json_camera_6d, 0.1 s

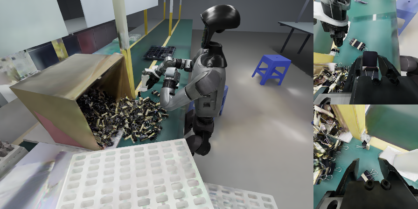R -64 -126 1009, -63 70 34, -24 -58 78, 46. L 75 -107 895, -5 17 98, 97 23 1, 34. Camera 586, 0 -79 -61
{"right": {"position": [-0.064, -0.126, 1.009], "rotation": [-0.743, -0.407, -0.532, -0.236, -0.584, 0.777], "gripper": 0.046}, "left": {"position": [0.075, -0.107, 0.895], "rotation": [0.227, -0.957, 0.179, 0.972, 0.233, 0.013], "gripper": 0.034}}

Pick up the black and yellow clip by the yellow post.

{"right": {"position": [-0.077, -0.121, 1.005], "rotation": [-0.757, -0.416, -0.504, -0.194, -0.593, 0.781], "gripper": 0.046}, "left": {"position": [0.068, -0.110, 0.887], "rotation": [0.213, -0.966, 0.147, 0.974, 0.222, 0.053], "gripper": 0.000}}
